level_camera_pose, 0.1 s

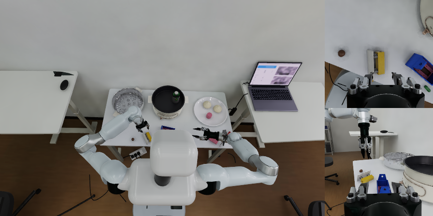R 260 1265 521, -93 26 27, 28 0 96, 56. L -118 1310 552, 20 98 -1, 88 -17 44, 42. Camera 1465, 1 86 50, 100 -1 0
R565816380407526527528500596056 L471827388520598499588483544042

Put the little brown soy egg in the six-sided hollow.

R565816380407526527528500596057 L463828385516599503594484529042
